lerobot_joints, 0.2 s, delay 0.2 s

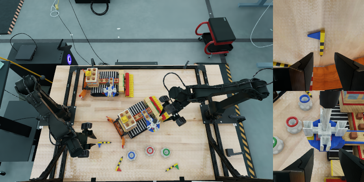R joints -1 69 47 -27 -21 -24, -55 -133 160, -36 59 -72, 86 51 -1, 33. L joints -52 74 35 -31 -22 131, -160 249 67, 0 -49 -87, 100 0 0, 29. Camera -304 19 1016, 43 -1 -90, -1 -100 0
{"right_j1.pos": -1.2, "right_j2.pos": 69.1, "right_j3.pos": 46.7, "right_j4.pos": -27.3, "right_j5.pos": -20.7, "right_j6.pos": -24.3, "right_grip.pos": 41, "left_j1.pos": -52.4, "left_j2.pos": 73.9, "left_j3.pos": 35.2, "left_j4.pos": -31.4, "left_j5.pos": -22.2, "left_j6.pos": 131.1, "left_grip.pos": 36}

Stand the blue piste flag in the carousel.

{"right_j1.pos": -1.2, "right_j2.pos": 69.1, "right_j3.pos": 46.7, "right_j4.pos": -27.3, "right_j5.pos": -20.7, "right_j6.pos": -24.3, "right_grip.pos": 43, "left_j1.pos": -47.8, "left_j2.pos": 83.4, "left_j3.pos": 31.3, "left_j4.pos": -16.1, "left_j5.pos": -21.1, "left_j6.pos": 135.8, "left_grip.pos": 36}
